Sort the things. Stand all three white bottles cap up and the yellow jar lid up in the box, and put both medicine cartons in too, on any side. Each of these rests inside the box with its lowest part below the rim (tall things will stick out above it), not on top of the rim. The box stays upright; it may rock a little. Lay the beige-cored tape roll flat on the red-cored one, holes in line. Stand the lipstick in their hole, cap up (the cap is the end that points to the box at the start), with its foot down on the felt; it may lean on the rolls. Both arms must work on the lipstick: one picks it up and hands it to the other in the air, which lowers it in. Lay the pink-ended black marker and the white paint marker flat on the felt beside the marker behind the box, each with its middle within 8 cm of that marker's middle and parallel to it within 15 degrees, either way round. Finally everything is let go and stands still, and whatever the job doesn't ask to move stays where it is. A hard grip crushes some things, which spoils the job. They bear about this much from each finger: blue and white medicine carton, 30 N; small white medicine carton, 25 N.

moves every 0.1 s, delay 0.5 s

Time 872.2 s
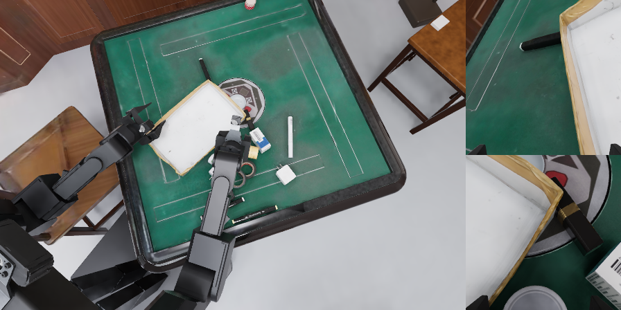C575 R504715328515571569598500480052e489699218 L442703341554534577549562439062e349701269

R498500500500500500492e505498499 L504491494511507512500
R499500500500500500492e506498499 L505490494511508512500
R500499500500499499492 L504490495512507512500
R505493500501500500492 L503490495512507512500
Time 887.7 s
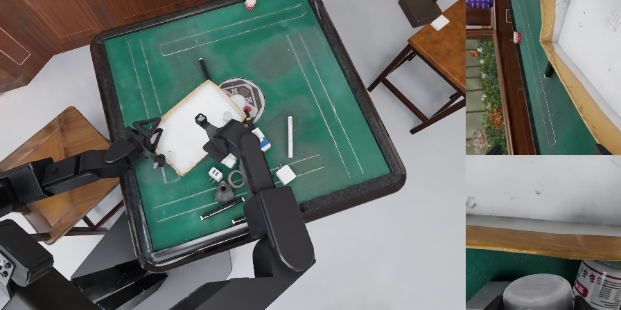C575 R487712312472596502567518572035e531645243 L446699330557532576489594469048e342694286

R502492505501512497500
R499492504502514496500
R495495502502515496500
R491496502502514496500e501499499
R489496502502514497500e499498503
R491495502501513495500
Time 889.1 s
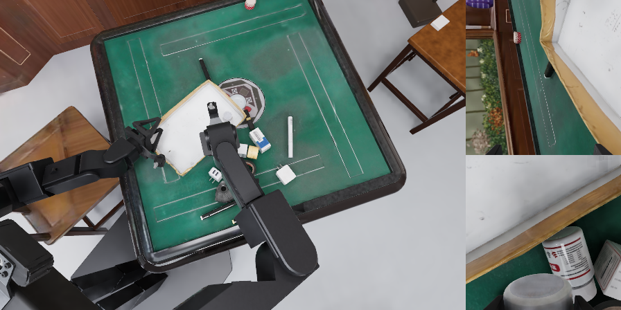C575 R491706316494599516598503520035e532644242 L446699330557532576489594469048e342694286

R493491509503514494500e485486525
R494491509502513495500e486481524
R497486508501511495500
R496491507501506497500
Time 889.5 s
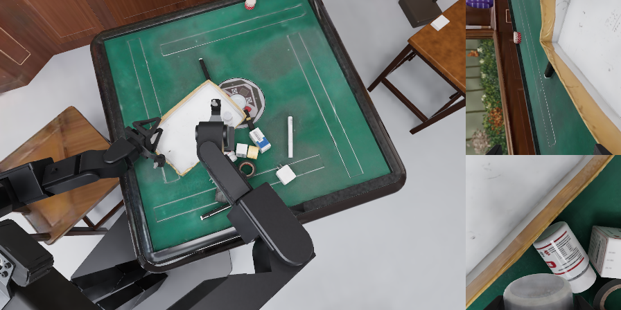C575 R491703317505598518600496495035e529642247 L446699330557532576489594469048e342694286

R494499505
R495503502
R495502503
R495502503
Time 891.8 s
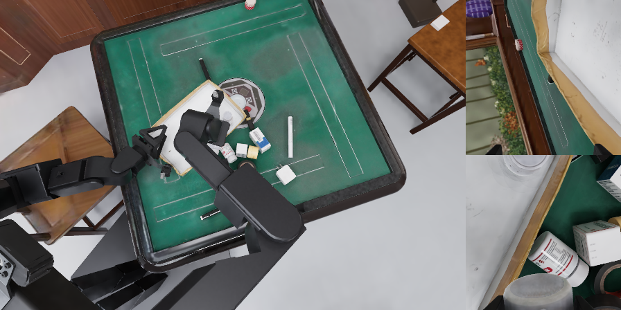C575 R490697321519596518594487469035e524636256 L451699323555533577473594479048e349695289

L520489472508506510500
L523487473505506504500
L524489474505506504500
L522495474508505510500
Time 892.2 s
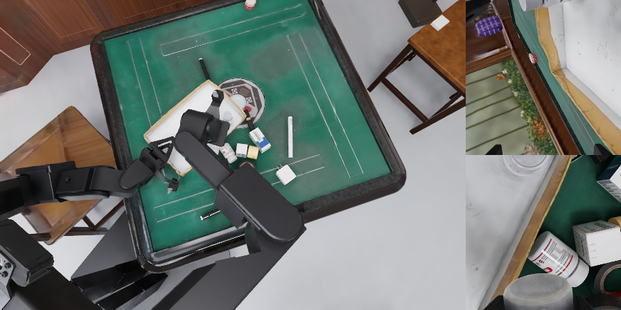C575 R490697321519596518594487469035e524636256 L459696314556532576460591491048e358697291

L523494475505505506500
L522497479504504504500
L517501484506503507500
L519501483504504506500
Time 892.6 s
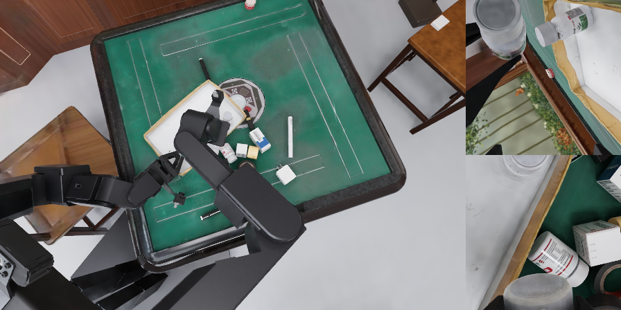C575 R490697321519596518594487469035e524636256 L465693305557532575449586503048e370698292

L519499489502503502500
L515502495
L513504498500501501500
L510502496
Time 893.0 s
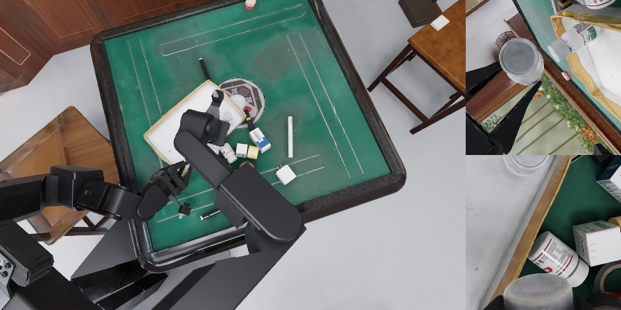C575 R490697321519596518594487469035e524636256 L471693297558532575438577515048e381699292

L508500499
L506500501
L505501504501500500500
L504502505
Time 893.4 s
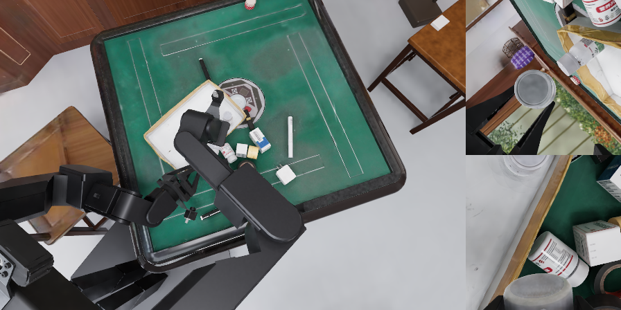C575 R490697321519596518594487469035e524636256 L476693295559532575436575518048e386698292

L503503504
L501503503
L500502502
L500502502
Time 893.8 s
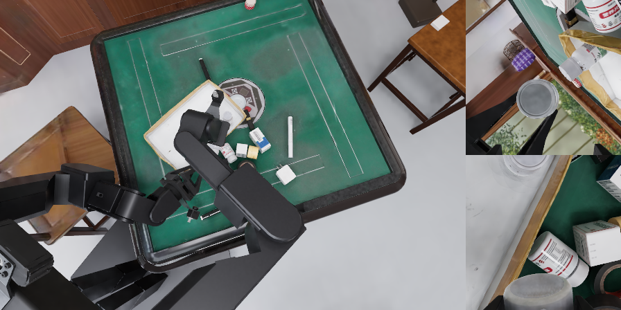C575 R490697321519596518594487469035e524636256 L478694296559532574436575519048e387698293

L500502501
L500502501
L500502501
hold
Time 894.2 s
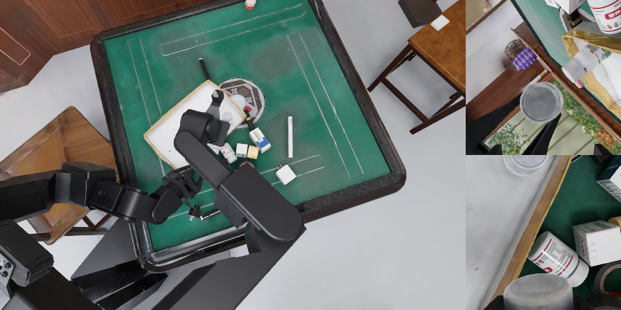C575 R490697321519596518594487469035e524636256 L479694297559531574437575519048e388697294

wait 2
L508501505
L517500510500500498500
L519501514
L515504513
L510505509
L508503508
L506503507
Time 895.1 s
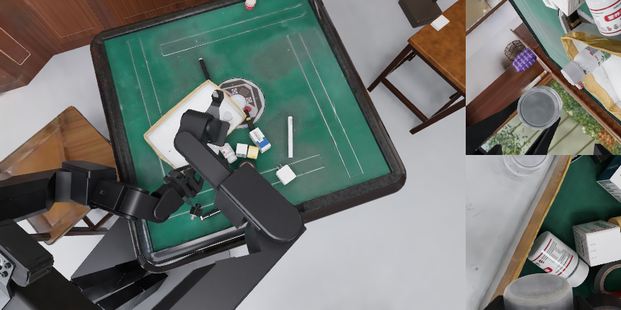C575 R490697321519596518594487469035e524636256 L480694299559531574437575519048e389697295

L505503507500499501500
L504503507
L503502505
L504501505
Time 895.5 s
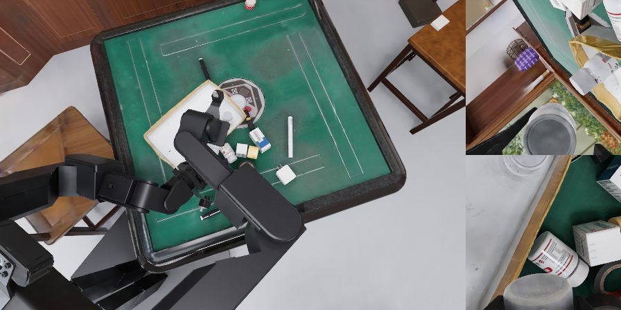C575 R490697321519596518594487469035e524636256 L486696304560530574437575520048e392694299

L504502505
L503502506
L501502505
L500501503500499500495
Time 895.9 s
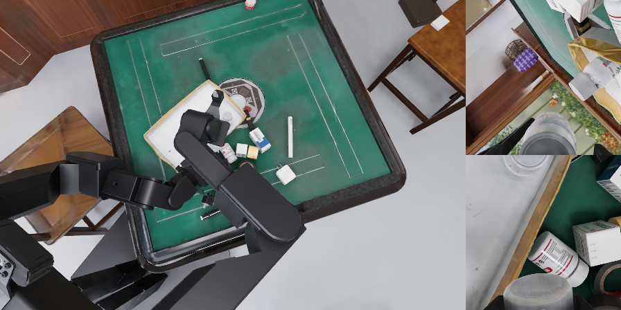C575 R490697321519596518594487469035e524636256 L487697306559530575436575520048e392693300

L499500502500499500495
L500500501500500500492
L500499501499500500492
L500499501500499500492
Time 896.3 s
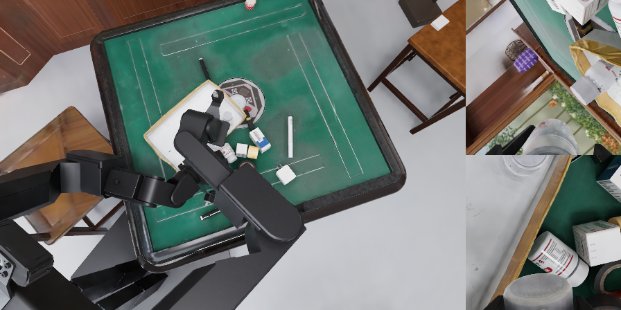C575 R490697321519596518594487469035e524636256 L489698308559530575437575520048e393693301

L500499501500500499492
L500499499500500499492
L499500500500500500492
L500500499500500500495
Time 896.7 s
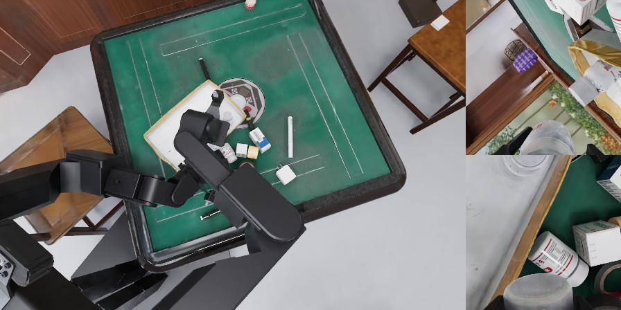C575 R490697321519596518594487469035e524636256 L488698308559531575436575520039e393693301

L500500499500500500495
L500500499500500500506
hold
hold
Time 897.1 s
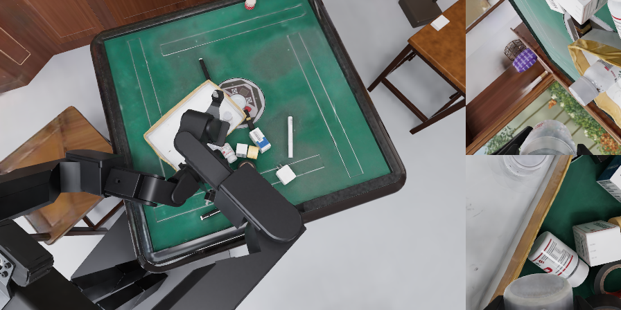C575 R490697321519596518594487469035e524636256 L489698308559531575437575519030e393693301

hold
R500500500500500500516
R500500500500500500517
R501499500500500500511
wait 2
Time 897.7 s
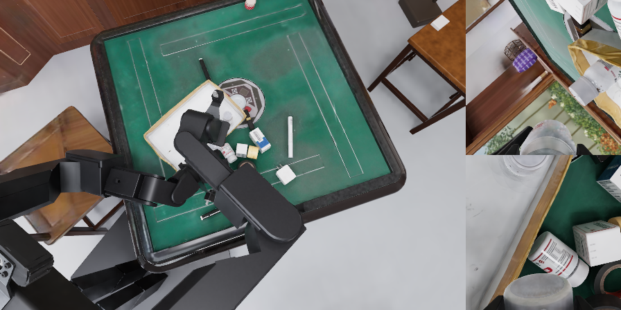C575 R490697321519596518594487469035e524636256 L489698308559531575437575519030e393693301

hold
hold
R499493498
R498485495
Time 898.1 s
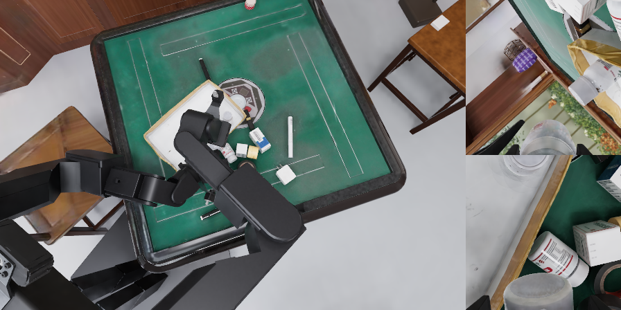C575 R490697321519596518594487469050e524636256 L488698308559531575436575519030e393693301

R501480496
R502477496e507471499
R513479498501495501500e514469491
R526476501502491500500
R539481501502492502500 L502494503495500500500
R540485502502491503500 L503488506491499499500
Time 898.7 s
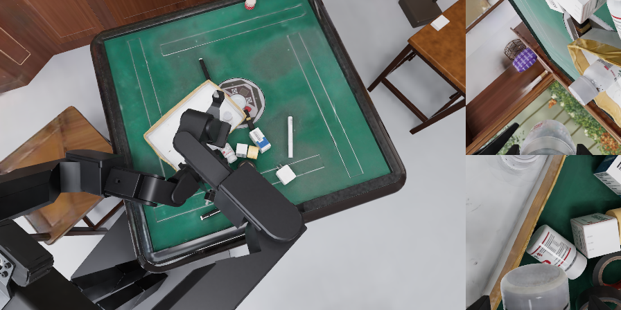C575 R489694320519597517594487468050e525633256 L488698308559531575436575519030e393693301

R538486504502493502500e518481477 L505481506491498497500
R541487505501494502500e515480479 L508478506489498496500
R546488506502492500500 L508479509487498496500
R544494502501495501500 L506480513490497497500
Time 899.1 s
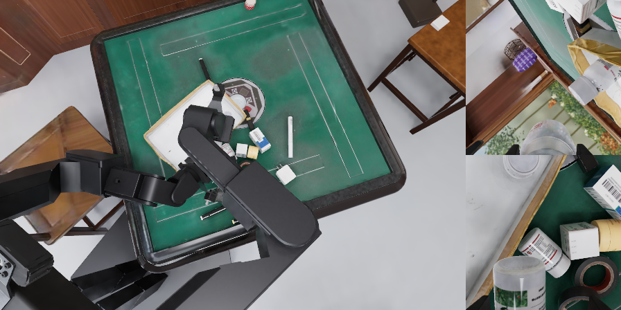C575 R495688320515597520598489482050e529624253 L488699309558534574435574518030e393693301

R545496501500495502500 L505482514489497497500
R543494505501492502500 L506486513486497498500
R543492506502496501500 L505486514489496498500
R545494506502494502500 L507487516488496498500
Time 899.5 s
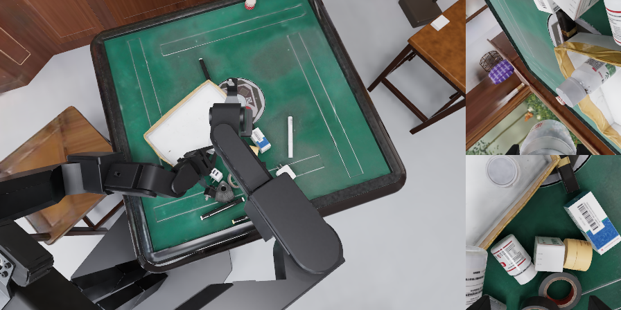C575 R505683322508597524600492498050e535620245 L488696312555544571434575505030e395693300

R544497508501489503500 L506491518484496499500e517493503
R539497507501496502500 L506491515489496498500e512492507
R540497507502498501500 L504491520493495499500
R536499506502491502500 L504497515488497500500
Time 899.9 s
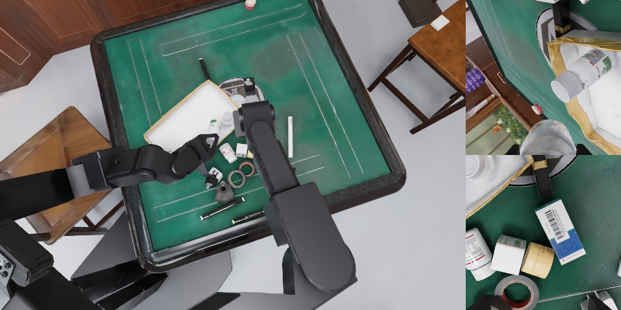C575 R517684323502597523599495514050e538618240 L488692318552555566435575489030e398693298

R540501507501494501500 L505495515488496499500
R542503508500497500500 L507494517487496498500e514490507
R541507507500495500500 L507498518484496499500e513489510
R532505505 L502500521491495501500
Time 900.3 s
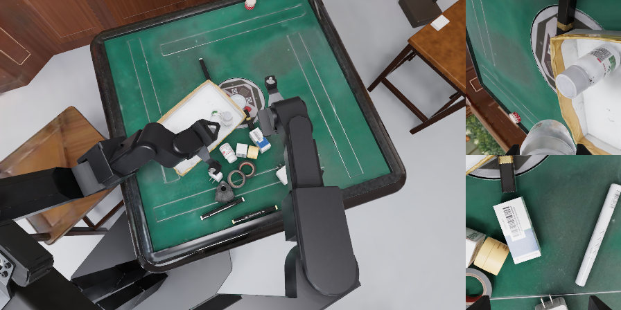C575 R530685325495597523596498529050e539617239 L489689324550565558436572474030e403692299

R522502502500505498500 L504503517487496499500
R508500499 L506505514483497500500
R504500498 L506506522481495500500e511485515
R504500498 L504509526482494500500e504483522
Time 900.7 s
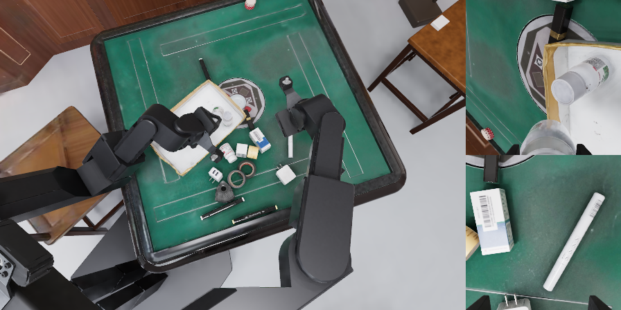C575 R541686327487596523589501545050e536617244 L490689329548574547438566458030e408690298

R504500498 L498516527482494502500
R504500498 L491520532481492503500
R503500498 L495519527481493501500e489481529
R502500499 L498518522481494500500e486478533
